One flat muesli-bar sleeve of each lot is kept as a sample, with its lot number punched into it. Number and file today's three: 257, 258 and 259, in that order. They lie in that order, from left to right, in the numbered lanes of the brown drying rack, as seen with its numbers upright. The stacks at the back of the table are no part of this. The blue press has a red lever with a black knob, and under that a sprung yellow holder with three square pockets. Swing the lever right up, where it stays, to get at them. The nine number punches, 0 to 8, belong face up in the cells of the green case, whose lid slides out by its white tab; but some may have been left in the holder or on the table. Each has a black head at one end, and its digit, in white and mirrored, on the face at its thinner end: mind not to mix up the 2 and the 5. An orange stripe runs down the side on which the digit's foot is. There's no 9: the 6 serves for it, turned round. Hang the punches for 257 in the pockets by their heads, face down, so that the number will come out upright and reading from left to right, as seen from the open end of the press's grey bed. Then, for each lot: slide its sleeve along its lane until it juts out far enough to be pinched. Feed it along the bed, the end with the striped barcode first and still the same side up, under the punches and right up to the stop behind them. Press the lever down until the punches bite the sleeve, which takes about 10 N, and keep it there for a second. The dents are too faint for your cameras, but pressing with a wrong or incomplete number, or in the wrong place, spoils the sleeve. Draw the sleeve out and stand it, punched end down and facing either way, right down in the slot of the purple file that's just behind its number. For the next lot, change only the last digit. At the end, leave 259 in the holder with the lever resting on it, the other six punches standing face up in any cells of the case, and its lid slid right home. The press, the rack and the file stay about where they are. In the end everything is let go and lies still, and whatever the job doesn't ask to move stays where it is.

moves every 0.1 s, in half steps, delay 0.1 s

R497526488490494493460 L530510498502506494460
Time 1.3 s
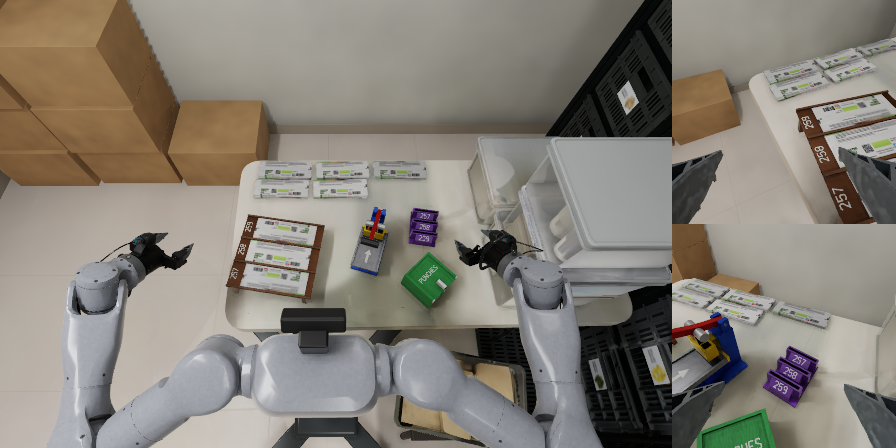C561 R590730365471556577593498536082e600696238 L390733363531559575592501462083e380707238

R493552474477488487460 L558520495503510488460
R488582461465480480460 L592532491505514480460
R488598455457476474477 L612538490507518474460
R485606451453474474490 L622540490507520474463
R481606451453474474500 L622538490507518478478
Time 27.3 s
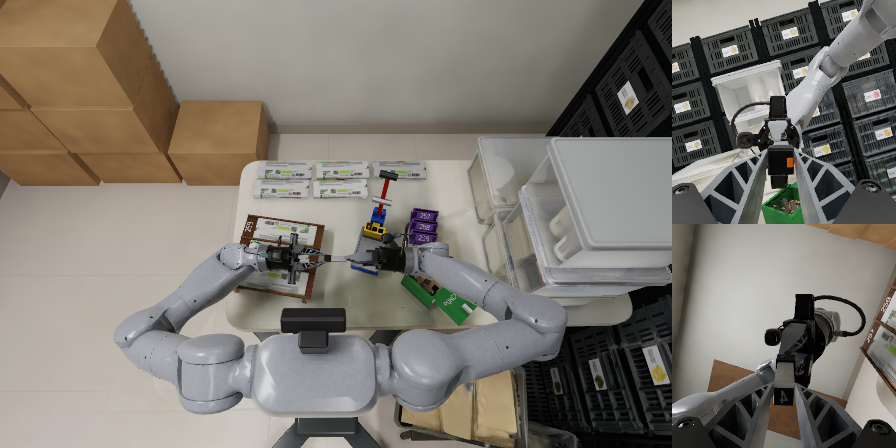C561 R503734350400492500493596526014e604699294 L493734349597479493498526403018e384727294

R502500500500498500488
hold
hold
hold
hold
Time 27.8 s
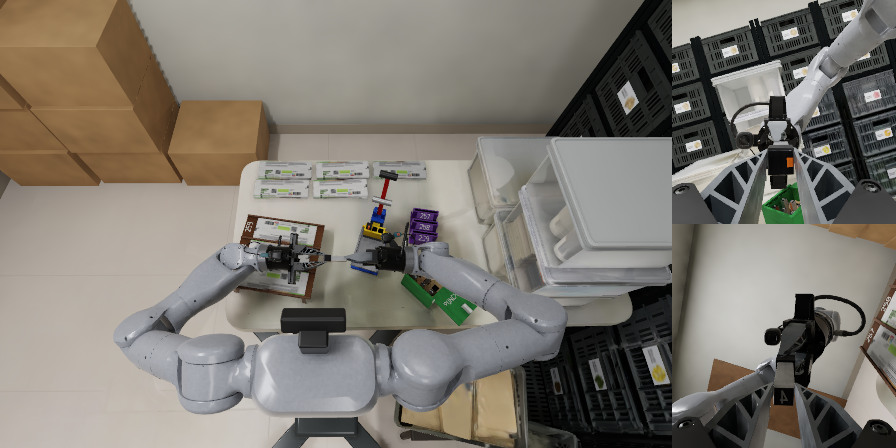C561 R503734350400492500493596526014e604699295 L493734349597478493498526403018e384727294

hold
hold
L500502500500500500517
L500502500500500500517
L500502500500500500514
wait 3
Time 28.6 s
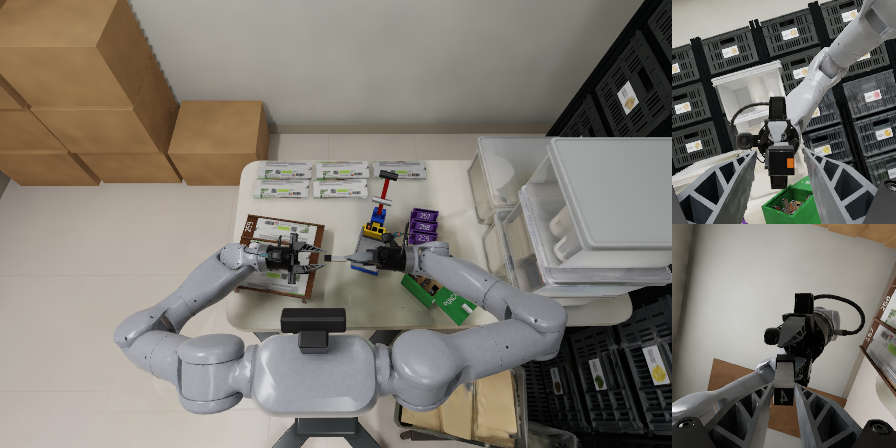C561 R504734350400493500493596526014e604699295 L493734349597478493498526403033e383727294

hold
R522508503500498492490 L478506501
R544514506499494486490 L454510502496500500500
R547528520498486468490 L460512506474496501500
R533538526497478452490 L478508501454496502500
R528534533499476446490 L494506492448498501500
R528532531499476446490 L498504492448496501500
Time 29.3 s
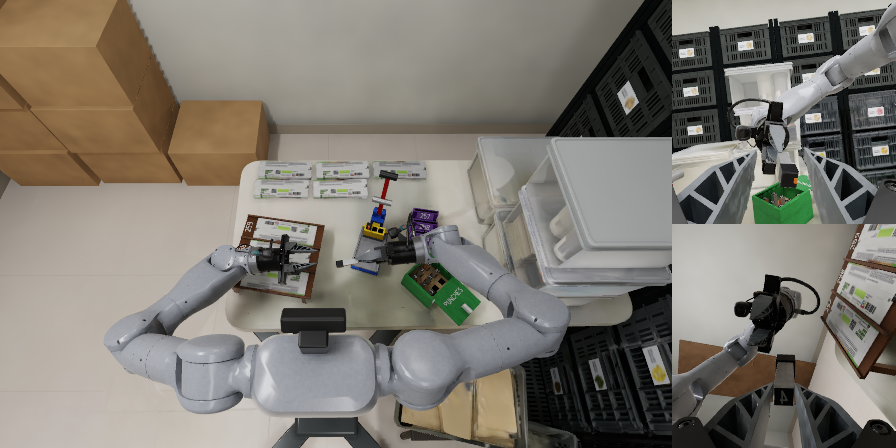C561 R513743352403520486517596522014e604695297 L486735350597477499500504400033e381724291

R536530528501478446490 L500504492448496501500
R541530526501478446490 L500504492448498501500e488490471
R561528525501476438490e440354581 L502504492454498500500e491494474
R573522526504476434490e424354574 L500500494460498500500
R589518521509478435490 L500500494472498501500
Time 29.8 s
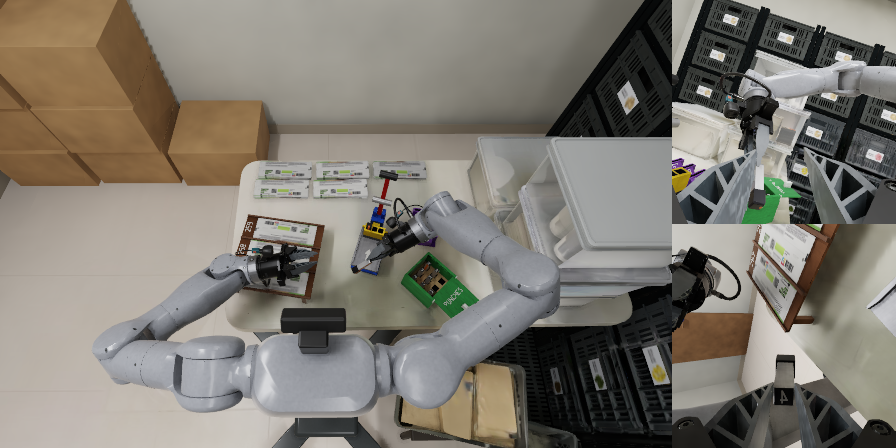C561 R523753356427560467554580526014e596678311 L486735349597480512503460408033e378721286

R595518513509478439490 L500500496482498501500
R606518502513478443490e456424506 L500500496490500501500
R616514496519478445490e473432485
R622508488528480454490
R619506482532478464490
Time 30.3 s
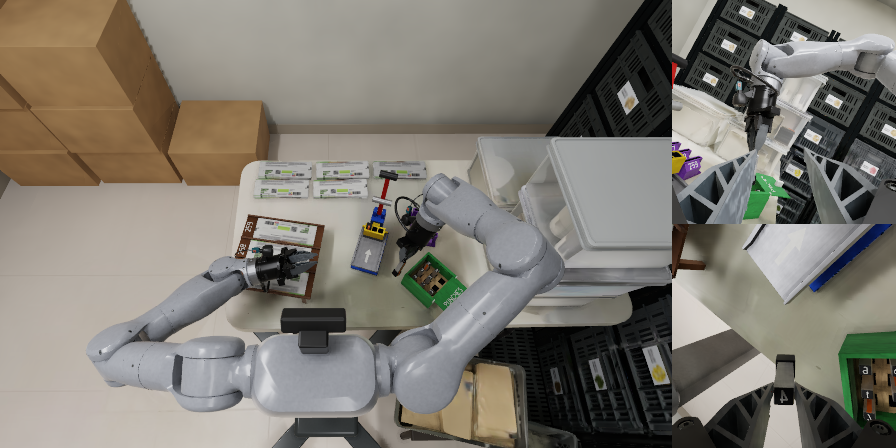C561 R551758356474591468579539547014e585657314 L486735349597482515504450413033e376719284

R617504476541480474490e545466401
R613502474547480477490e548470379
R583524478537486484490
R547548485526490495490
R521564489510496499490e514520499
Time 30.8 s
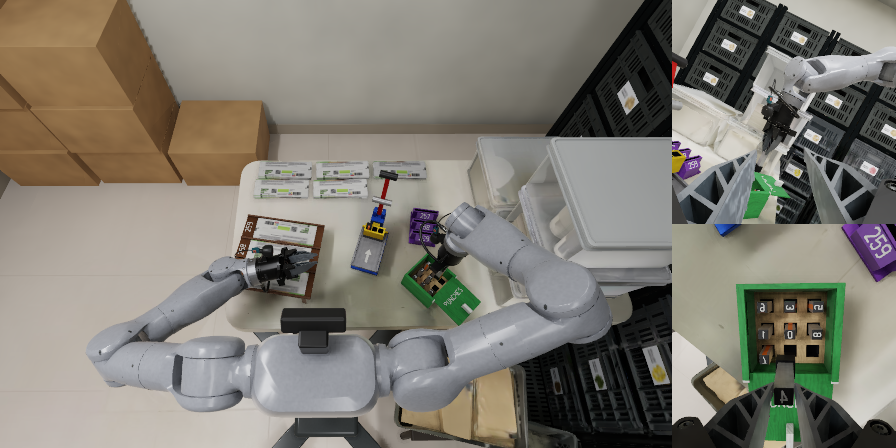C561 R578763352500600498574501567014e595652294 L486735349597482515504450413033e376719284

R504568492e503522528
R504558494
R502546494
R502530498
R502522500
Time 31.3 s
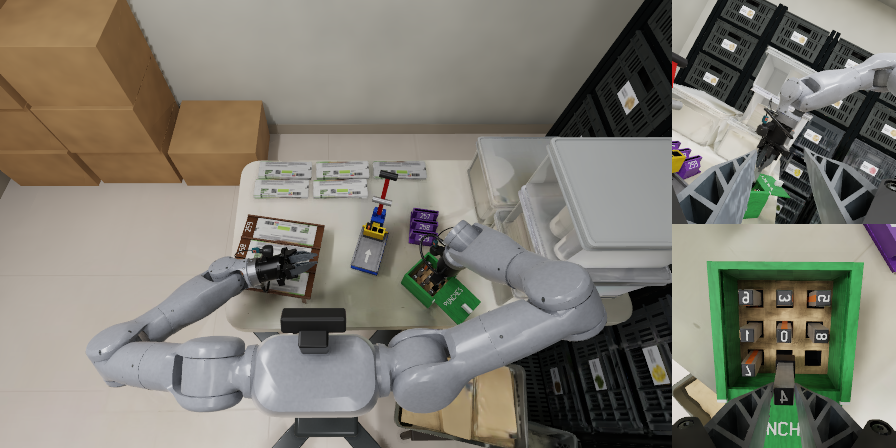C561 R580777350500600500574500568014e597657297 L486735349597482515504450414033e376719284

R502510502
Re494496506
Re494494504
hold
hold
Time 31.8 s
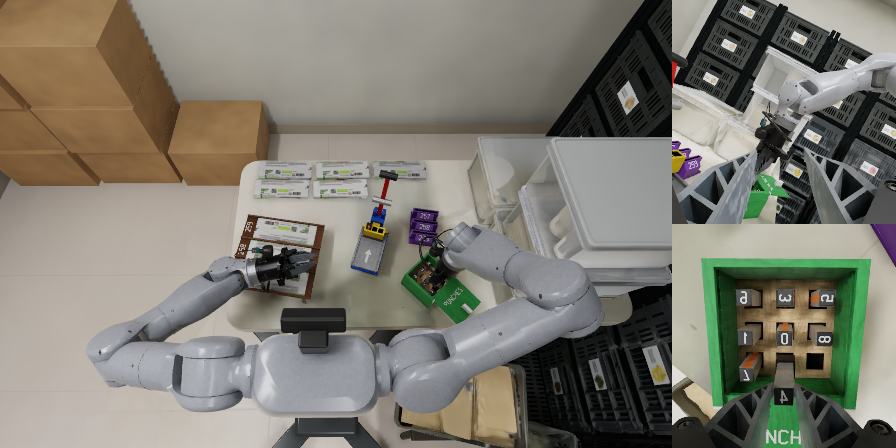C561 R580779350499600500574500568014e597658298 L486735349597482515504450414033e376719284

hold
R504506498
R504510496
R504510496500500502490
R504510496
R502512496
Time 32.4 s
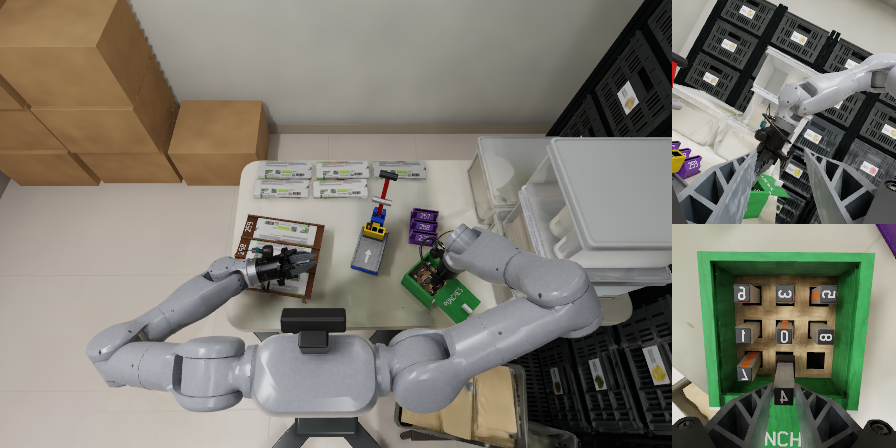C561 R581780349499600501574500568014e597659298 L486735349597482515504450414033e376719284

R500512498
R500512500
R500510502
R500510502
R500510502
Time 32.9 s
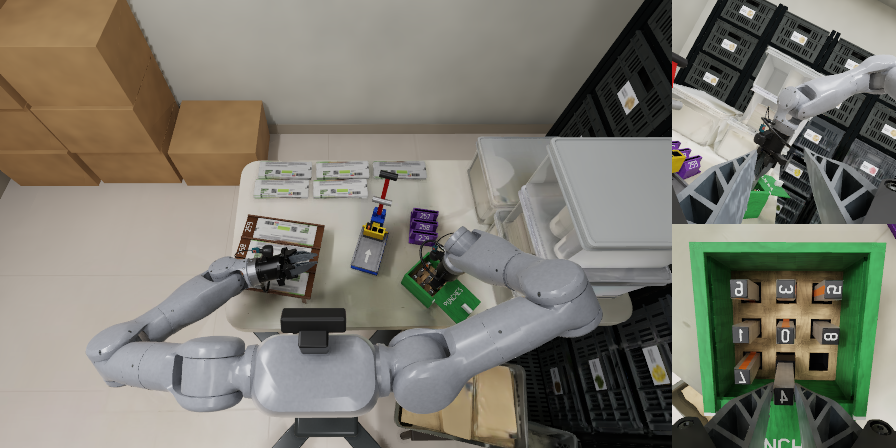C561 R581783349499600501574501568014e597660299 L486735349597482515504450414033e376719284

R500514500
R500516500
R500516500
R500516500
R500516500
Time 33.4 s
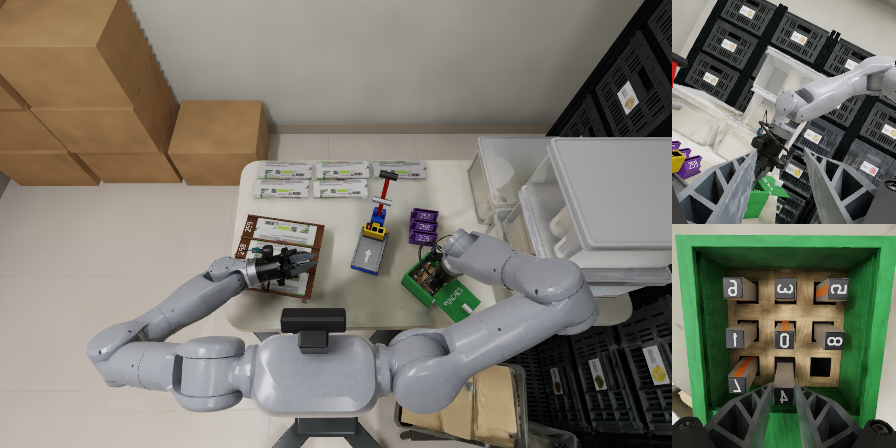C561 R581786349499600501573500568014e598662300 L486735349597482515504450414033e376719284

R500516500
R500510500
R500504500
hold
hold
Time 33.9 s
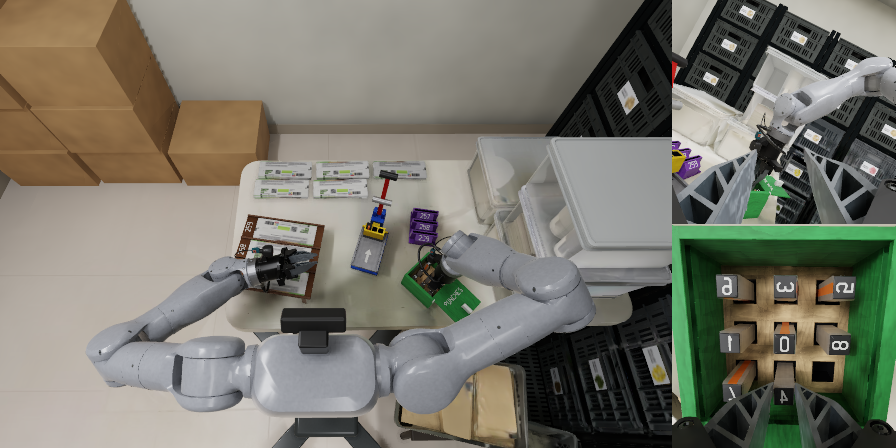C561 R581788349499600501574501568014e598664301 L486735349597482515504450414033e376719284

R500500500502500500514
R500500500502500500511
R500500500500500500509
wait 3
R500486500
R500474500
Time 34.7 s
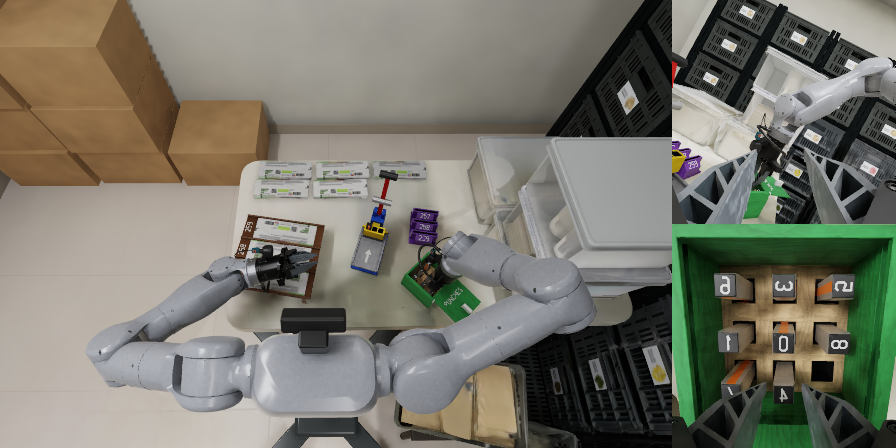C561 R581788349499600501574500567024e597663302 L486735349597482515504450414033e376719284

R493458526
R485450553502498498500
R480470579506498496500
R478500581504498494500
R485514559
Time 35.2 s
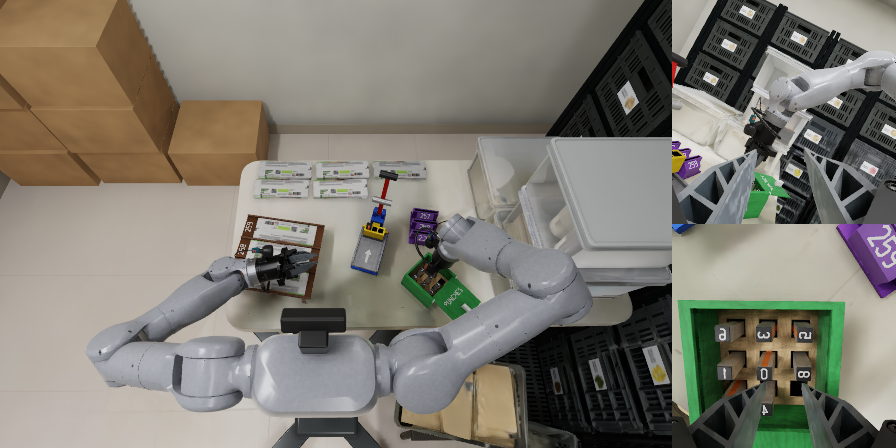C561 R578780360500600503574498568024e594660305 L486735349597482515504450414033e376719284

R488512539
R495506516
R498502506
hold
hold
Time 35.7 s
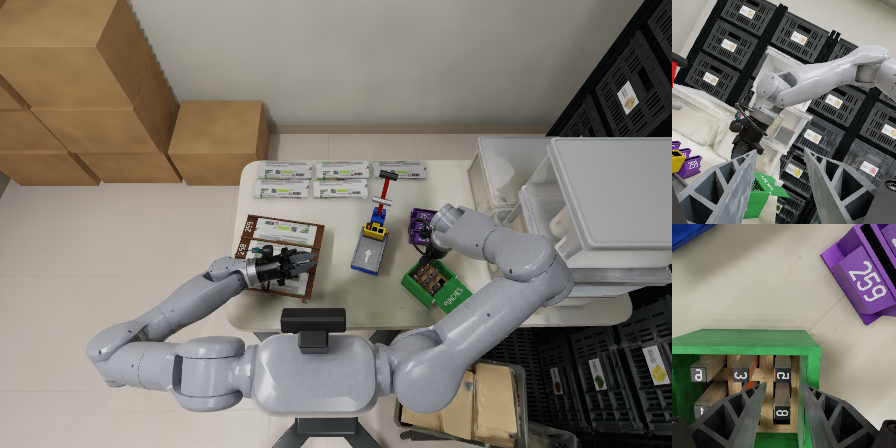C561 R576782367502600502573497568024e590662313 L486735349597482515504450414033e376719284

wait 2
R498506500
R496512498
R498516498500500498500
R498516498
R498516498
R498516498
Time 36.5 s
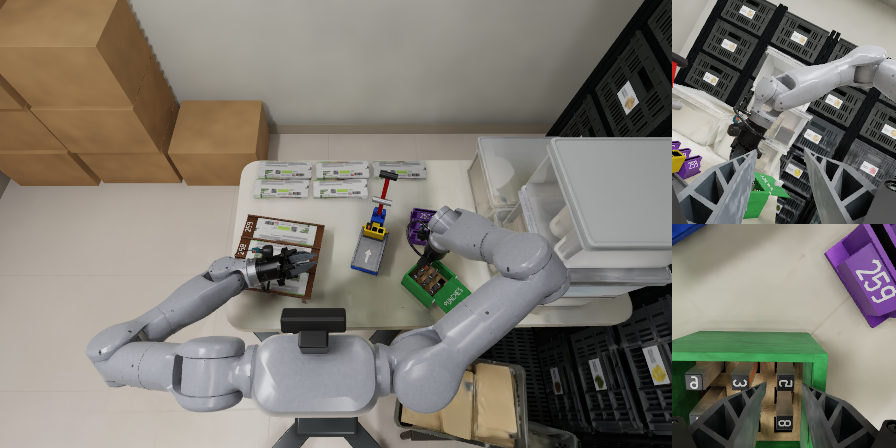C561 R575785367502600503573497568024e590664314 L486735349597482515504450414033e376719284

R500516498
R500514500
R500514498
R498514498
R498510498
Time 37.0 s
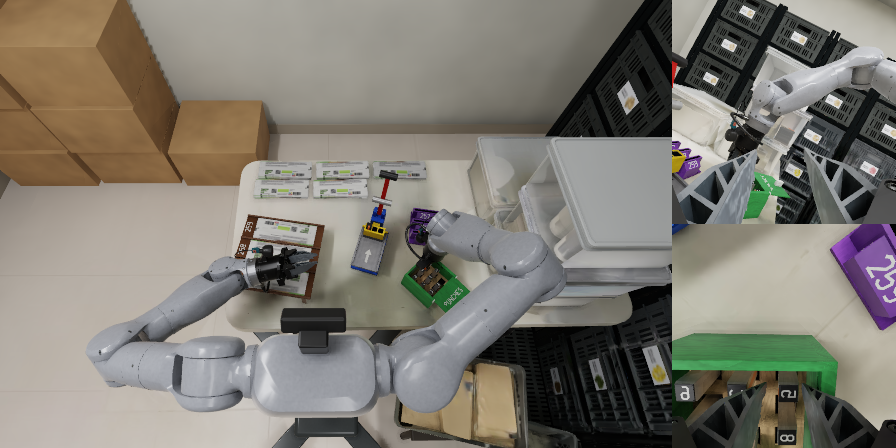C561 R575789367502600503573497568024e590666315 L486735349597482515504450414033e376719284

hold
hold
hold
R504500504502500500476
R506500506502500500476
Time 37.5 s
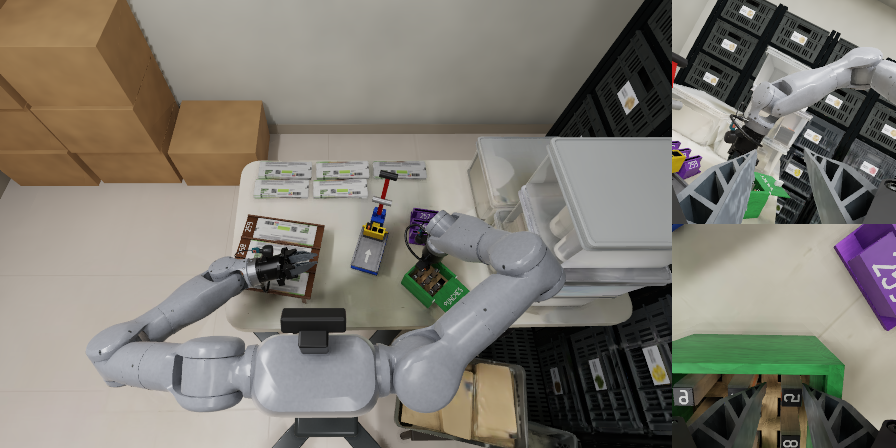C561 R575789367502600503573497568019e589666316 L486735349597482515504450414033e376719284

R506500504500502500487
R506500502500502498487
R504492502500500498487
R504484502
R502476502
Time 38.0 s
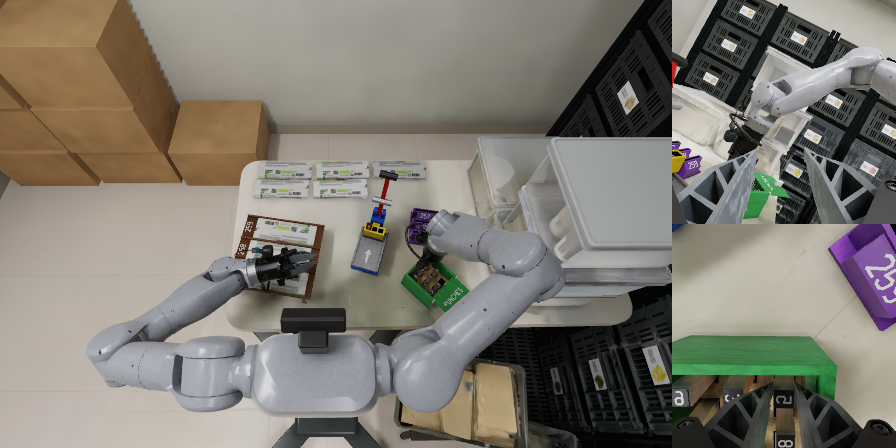C561 R575788367502600503573496568014e589666315 L486735349597482515504450414033e376719284

R502474502
R502472500
R502472498
R500468496
R498466492
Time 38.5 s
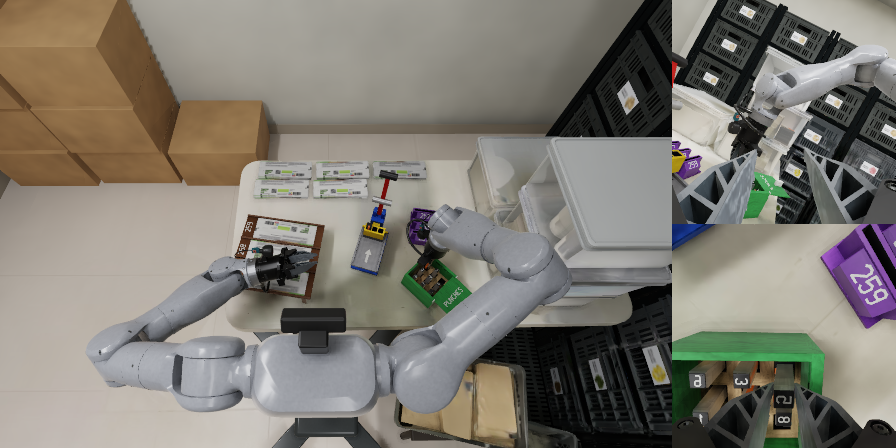C561 R575782368503600503573496568014e590662313 L486735349597482515504450414033e376719284

R498452494
R500442496
R494418498502500506490
R488400497503498510490e491440452
R458416494508496532490e509462443
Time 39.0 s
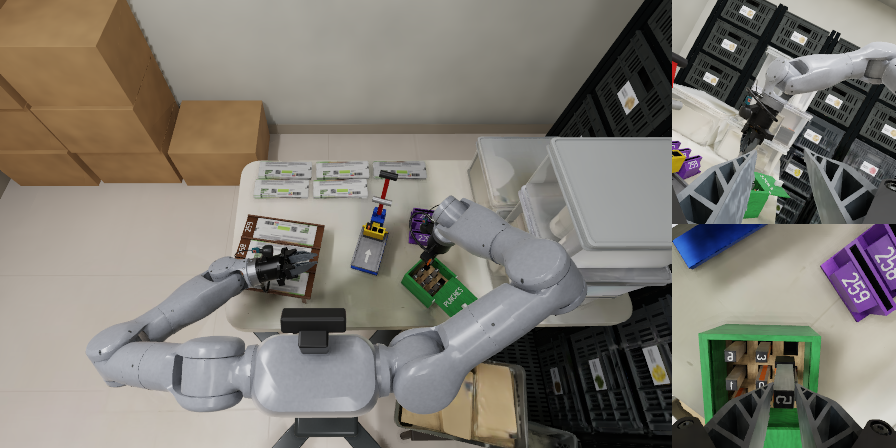C561 R573768366500600502573499568014e591656306 L486735349597482515504450414033e376719284

R433440490511492550490
R425462478507492558490
R421468478507494558490
R421470478507494558490
R419470476507492560490
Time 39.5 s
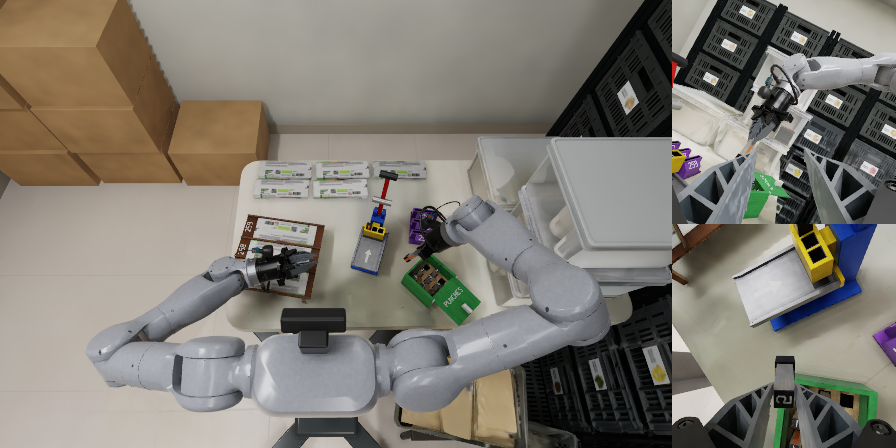C561 R556754362457590507563524574014e598657293 L486735349597482515504450414033e376719284

R419470476509492560490e540576464
R419470476507492560490e536582470
R417468476507492562490
R421470478507492562490
R423474476505492560490
